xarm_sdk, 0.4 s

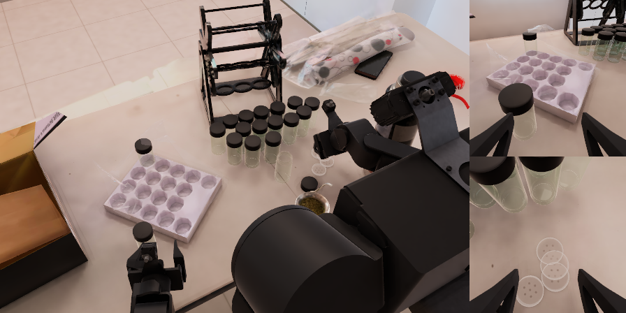R 428 -228 66, 55 -7 -83, -12 -99 1, 58. L 333 291 108, 89 -39 -22, -40 -92 0, 65. Camera -118 344 897, 58 -30 -76, -47 -88 0
right.set_servo_cartesian([428.4, -228.2, 65.8, 179.6, -33.8, -6.8])
right.set_gripper_position(496)
left.set_servo_cartesian([332.6, 290.9, 108.1, 179.4, -77.2, -23.0])
left.set_gripper_position(555)

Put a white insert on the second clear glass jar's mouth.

right.set_servo_cartesian([438.6, -236.2, 58.5, 179.9, -34.7, -9.2])
right.set_gripper_position(509)
left.set_servo_cartesian([336.9, 317.3, 83.5, 180.0, -77.8, -21.0])
left.set_gripper_position(562)
